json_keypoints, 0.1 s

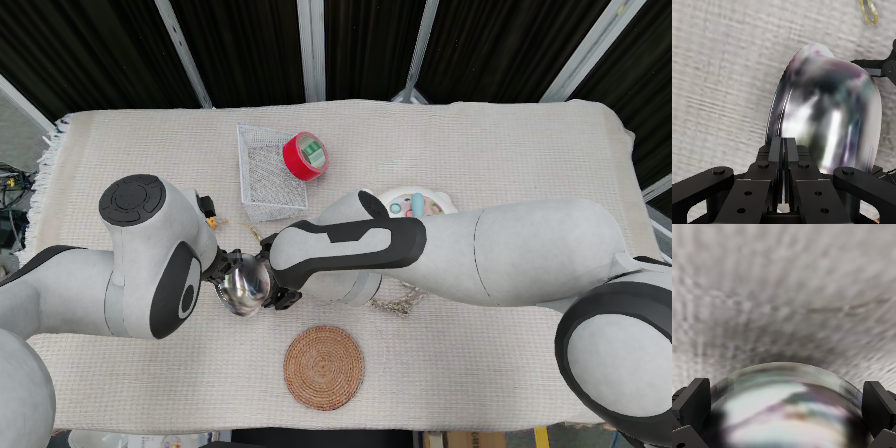R 415 184 25, -26 64 -72, -93 -37 0, 85. L 394 244 134, 1 1 -100, 37 -93 -1, 1. Camera 224 6 850, 38 4 -93, 9 -100 -1
{"right": {"points": [445.5, 107.2, 111.3, 463.5, 203.6, 24.5, 366.1, 165.0, 24.6]}, "left": {"points": [392.8, 242.5, 254.1, 397.6, 233.7, 134.0, 389.7, 253.4, 134.1]}}

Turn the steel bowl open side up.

{"right": {"points": [446.8, 106.5, 111.6, 463.5, 205.9, 28.1, 366.3, 167.4, 28.2]}, "left": {"points": [402.9, 217.5, 255.3, 403.5, 214.6, 135.0, 396.1, 233.2, 136.1]}}
